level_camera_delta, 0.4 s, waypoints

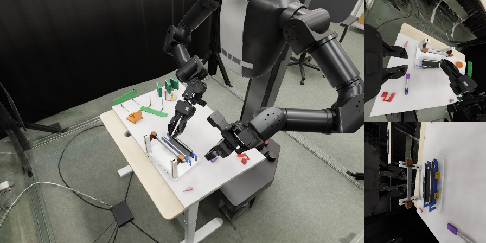R -47 820 751, -45 71 -54, 75 -3 -67, 17. L 111 799 619, -40 85 36, 66 0 75, 22. Camera 964, 0 70 72, 100 0 0

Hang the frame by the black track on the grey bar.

R508511496525466503499 L588493464490493489501
